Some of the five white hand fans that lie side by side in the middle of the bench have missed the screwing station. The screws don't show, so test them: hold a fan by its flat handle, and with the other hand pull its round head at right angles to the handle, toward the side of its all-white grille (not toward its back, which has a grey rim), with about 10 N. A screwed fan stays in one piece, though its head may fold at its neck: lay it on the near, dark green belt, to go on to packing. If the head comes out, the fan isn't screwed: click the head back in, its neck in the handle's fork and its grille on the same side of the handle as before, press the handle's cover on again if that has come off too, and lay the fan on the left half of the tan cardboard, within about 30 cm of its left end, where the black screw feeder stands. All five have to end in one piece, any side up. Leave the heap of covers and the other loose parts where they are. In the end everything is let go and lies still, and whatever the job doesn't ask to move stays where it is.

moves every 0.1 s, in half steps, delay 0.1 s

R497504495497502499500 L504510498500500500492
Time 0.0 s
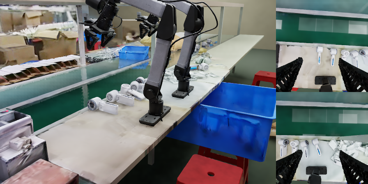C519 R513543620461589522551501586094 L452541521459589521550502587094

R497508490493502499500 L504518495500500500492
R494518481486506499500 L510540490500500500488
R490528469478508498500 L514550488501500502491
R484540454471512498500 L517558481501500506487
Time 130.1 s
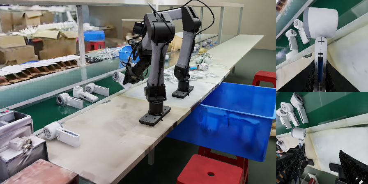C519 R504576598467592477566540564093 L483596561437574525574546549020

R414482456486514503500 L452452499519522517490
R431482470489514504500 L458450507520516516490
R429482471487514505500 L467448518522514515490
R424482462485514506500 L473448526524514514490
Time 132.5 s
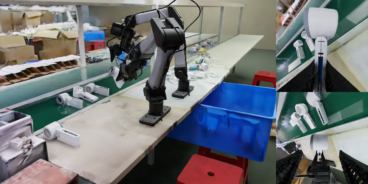C519 R475575578467587463575548545093 L475591558435565539575551541020

R495498498 L498496501
L500496500
hold
hold
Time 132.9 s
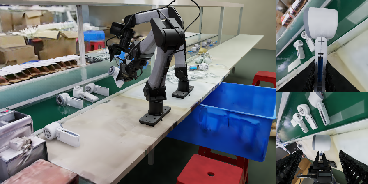C519 R474574577466586463575549545093 L474590559435565539575551542020

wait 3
R496508497
R495516496
R490532490499502498493
R490544485499502498493
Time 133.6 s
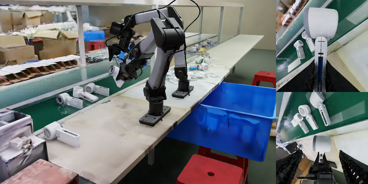C519 R472574577465586463574550545092 L474590559434564540575551542020

R492554486498502496495
R500544491
R499538494498502496491
R499532494500502496492
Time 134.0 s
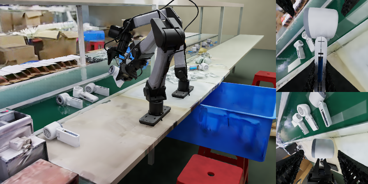C519 R470579576464586462574550545084 L474590559434564540575551542020

R501536490
R503538489
R507538492
R506536494
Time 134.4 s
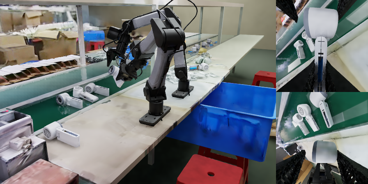C519 R468581574464585462574551544078 L474590559434564540575551542020

R506536494
R509532495
R511528496
R513524499
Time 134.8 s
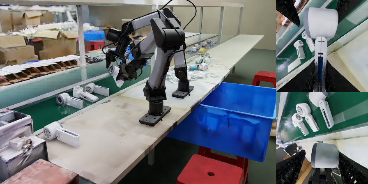C519 R468583573464585462574551544078 L474590559434564540575551542020

R513524499
R514524501501500493500
R514524501501500493500
R512520500
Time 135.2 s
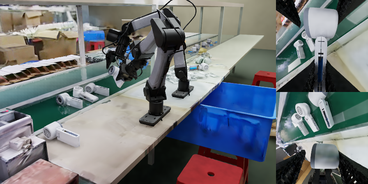C519 R468584573464585462574551544078 L474590558435565539575551542020

R508512502
R504506503
hold
hold
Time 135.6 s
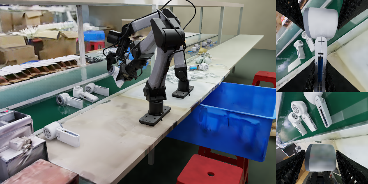C519 R469585573466586462575549544078 L474590558435565539575551542020

hold
R502502504503500501460
R502502504501500502460
R506504503500500500460
R508504507501500502460
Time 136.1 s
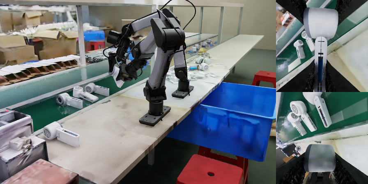C519 R469586573466586462575549544055 L475590558435565539575551541020

R512504509501500502460 L497498504
R515504510503500501460 L498496505
R514500508 L498494508
R513496511 L496492509
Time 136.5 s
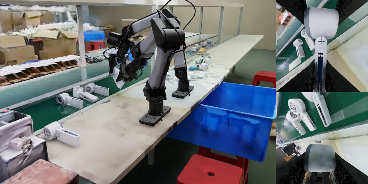C519 R470588572466585460575550543055 L475591557435566537576551540020

R511494512 L494490510505500502490
R511494512 L494490510505500502490
R511494512 L497490511505500502490
R511494512 L497490511
R510496510 L496492509
R509496509 L497494506
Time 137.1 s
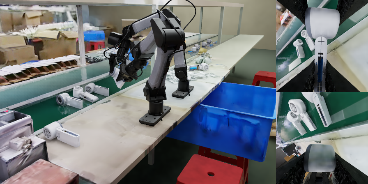C519 R470588573466585461575550543055 L475591558435566538576551541020

R505494502 L499498503
R504496498 L499498503
R504498498
R504500498
